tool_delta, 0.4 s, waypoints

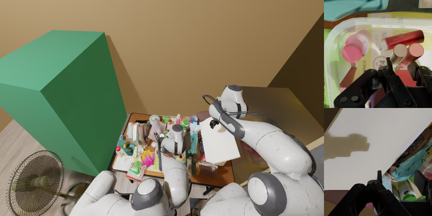R 384 801 552, 0 100 0, -79 0 -61, 54. L 138 1076 482, 8 100 -1, -8 0 -100, 32. Camera 1123, 1 75 66, 100 -2 0

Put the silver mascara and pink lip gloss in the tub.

R500500500500500500499 L503499499500501501468
